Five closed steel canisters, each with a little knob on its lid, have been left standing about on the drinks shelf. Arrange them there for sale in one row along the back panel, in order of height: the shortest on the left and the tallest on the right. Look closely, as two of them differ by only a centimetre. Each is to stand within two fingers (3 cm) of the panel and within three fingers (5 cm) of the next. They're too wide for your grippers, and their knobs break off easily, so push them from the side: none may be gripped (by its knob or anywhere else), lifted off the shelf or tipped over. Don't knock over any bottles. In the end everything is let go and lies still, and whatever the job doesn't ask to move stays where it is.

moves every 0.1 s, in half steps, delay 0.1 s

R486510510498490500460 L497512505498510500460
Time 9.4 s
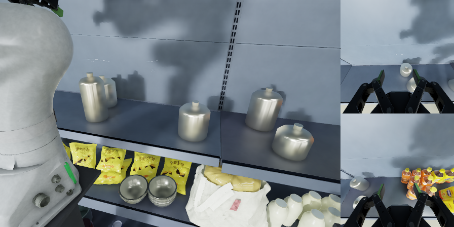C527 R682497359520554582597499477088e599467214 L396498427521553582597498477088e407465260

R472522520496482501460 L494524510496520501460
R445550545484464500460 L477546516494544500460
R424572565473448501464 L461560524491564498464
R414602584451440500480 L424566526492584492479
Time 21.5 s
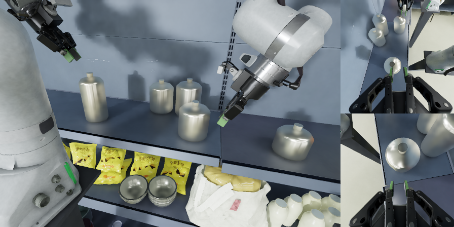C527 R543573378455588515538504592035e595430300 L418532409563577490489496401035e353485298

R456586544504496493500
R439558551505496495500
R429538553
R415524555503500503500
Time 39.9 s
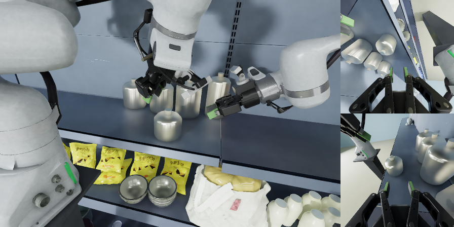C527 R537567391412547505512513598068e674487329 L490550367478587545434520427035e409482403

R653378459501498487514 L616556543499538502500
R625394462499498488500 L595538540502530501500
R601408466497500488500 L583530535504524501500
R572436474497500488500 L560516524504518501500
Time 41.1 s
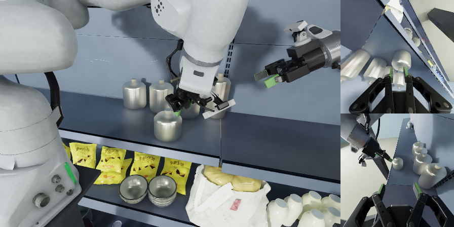C527 R567539385414550505511508599088e685475286 L510561374488588547419519444035e419480403

R505502497
R506504499
R506504500
R506502500
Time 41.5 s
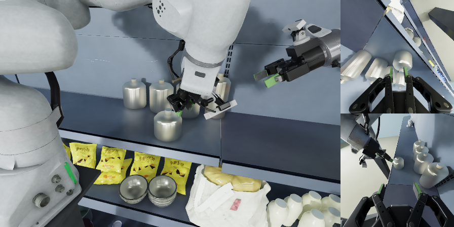C527 R567539384415552504511510599088e684473286 L511561374489587547419519445035e420480404

R504500501
R502496501
R500496502
R498496500
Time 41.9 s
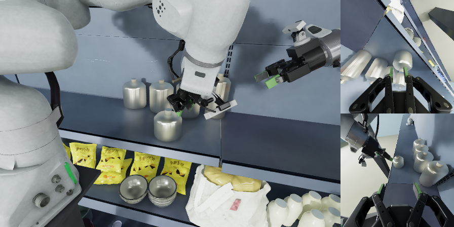C527 R568540384415553504512511599088e683471286 L511561374489587548419519445035e420480404

R496496501
R496496501
R496496501 L493512489499508502500
R496496501 L490526476497518503500
R496496501 L487564472497520503500
R496496501 L484598469497520503500
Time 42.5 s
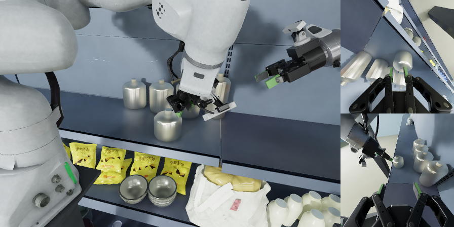C527 R568540384415553504512511599088e683471286 L511562373489587547417518447035e420480404

R496496501 L481618476497514503500e516512504
R496496501 L485620481499508502500e526512504
R496496501 L480590503
R496496501 L476562520
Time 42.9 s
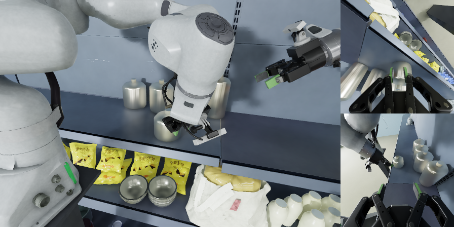C527 R568540384415553504512511599088e683471286 L510578371492588546413516454035e422484405

R496496501 L475530539501490498500
R496496501 L473510554501480498500
R498496500 L467500574500454498500
L465498589500434498500
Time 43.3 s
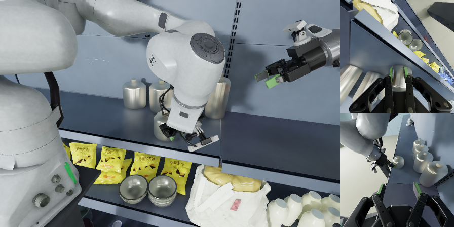C527 R568539384415552504511510599088e683472285 L507586377489588547415516450035e419485405

L450500595496416501500
L436500597493404506500
L414500582494420508500e450492488
L399500567491440506500e427488479
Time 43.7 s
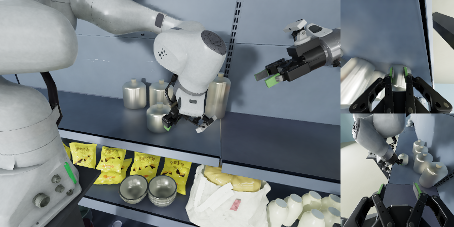C527 R568539384415552504511510599088e684472285 L502586392476588541436517425035e414485404

L383500550493464506500
L372498539493478506500
L368498532491490504500
L368498525493496504500
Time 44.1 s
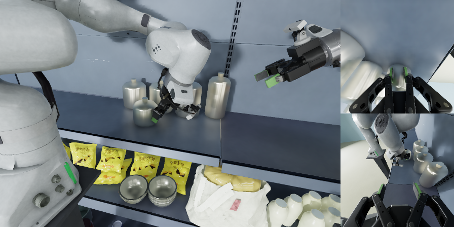C527 R568539384415552504511510599088e684472285 L486586406464588530456513411035e400484401

L373496526494500501500
L378492531496502501500
L379492529496516501500e388458401
L380492524498530500500e388454384
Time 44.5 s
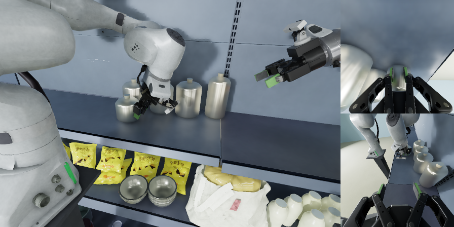C527 R568539384415552504511510599088e684472285 L467587414462589526457508410035e382482391

L377492521499552502500
L374492516499568504500
L379492518497584505500
L384494521497592505500
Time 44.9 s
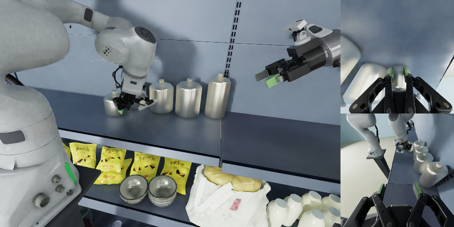C527 R568539384415552504511510599088e684472285 L450587422470589534434506425035e365477371

L396496529497594505500e440456305
L408498536497590505500e468460341
L431500544498580507500
L448500555500572508500
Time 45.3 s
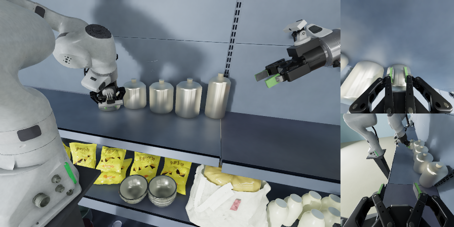C527 R568539384415552504511510599088e684472285 L433586429489589544406505466035e354473343

L469500564500560508500
L483500570501552506500
L492500564501540504500
L498502556499532502500
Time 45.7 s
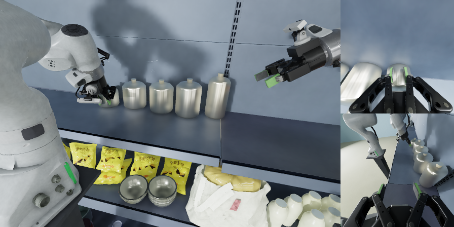C527 R568539384415552504511510599088e684472285 L427586437499589546400502495035e353472337

L503504545496524501500
L505502536496518499500
L503498505496510499500
L502492475495502497500
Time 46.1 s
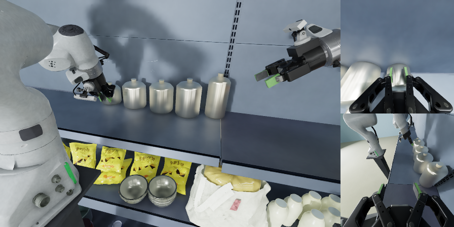C527 R568539384415552504511510599088e684472285 L425586445505588547401499513035e354472340

L492458446493498498500
L485422423491494498500
L473374424492492500540
L463348429490490502540
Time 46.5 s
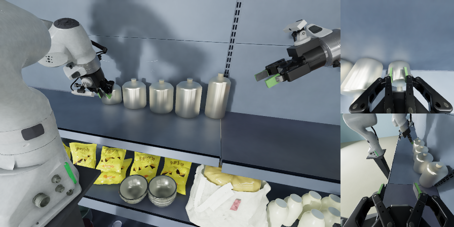C527 R568539384415552504511510599088e684472285 L425578443508588546401501514035e356467334

L462350417491490504540e598400316
L468362405491490504540e581456300
L479388400490490502527
L487408402489490499515
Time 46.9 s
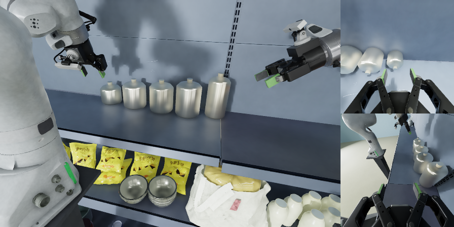C527 R568539384415552504511510599088e684472285 L419553435503589545401499511079e367454310

L501426421492492494500
L511436437496496491500
L517456454497498488500
L520474466499498488500e470570454
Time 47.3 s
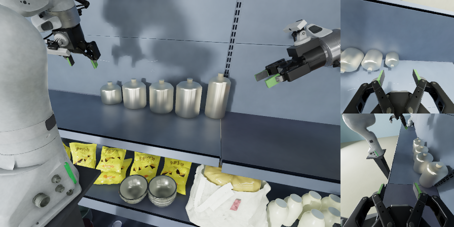C527 R568539384415552504511510599088e684472285 L416543426499591541400495507087e372457293

L518488475498498490500e476552471
L517494479498498490500
L516496482498498492500
L516498482496498493500
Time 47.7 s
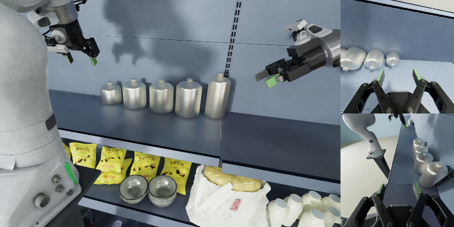C527 R568539384415552504511510599088e684472285 L416541424500591542400497507087e370462289

L514496484498498492500
L512494489499498494500
L507494494
L504496499
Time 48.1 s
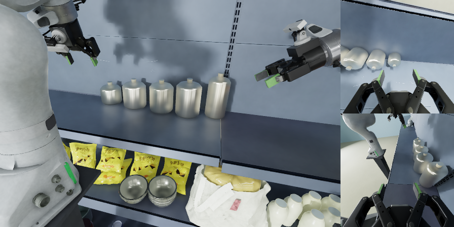C527 R568539384415552504511510599088e684472285 L418541422503591541400500506087e369464288

hold
hold
hold
hold
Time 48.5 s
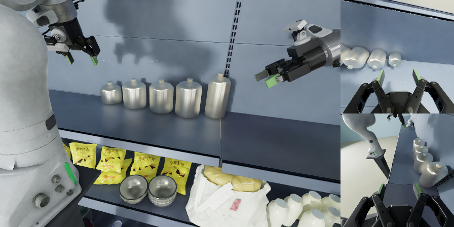C527 R568539384415552504511510599088e684472285 L419540422503591541400501506087e368466287

hold
L499504502
L499504502
L497504503
L496504501
L496504501
L497502503
L497502503
L497500503
L499498504
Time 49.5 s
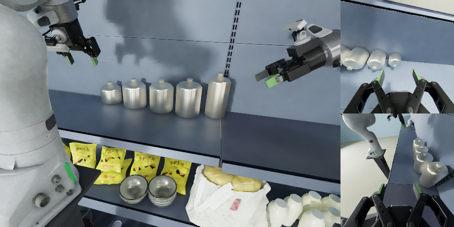C527 R568539384415552504511510599088e684472285 L418541422503592540400500506087e369465287

L499496504
L499496504
L499496504
L499496504
L499496504
hold
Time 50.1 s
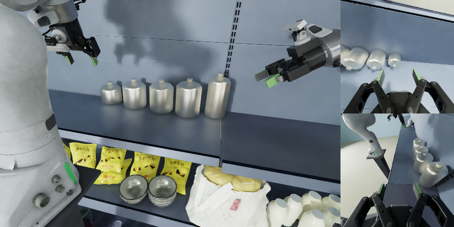C527 R568539384415552504511510599088e684472285 L418541422502592540400500506087e369465288

hold
hold
hold
hold
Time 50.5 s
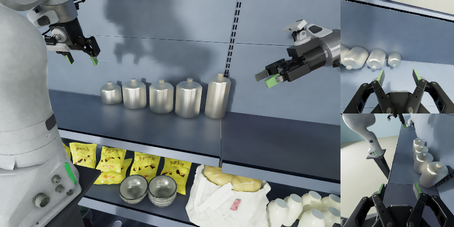C527 R568539384415552504511510599088e684472285 L418540422502591541400500506087e369465288

hold
hold
hold
hold
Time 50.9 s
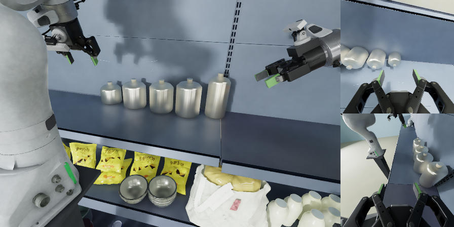C527 R568539384415552504511510599088e684472285 L418540422502591541400500506087e369465288

done
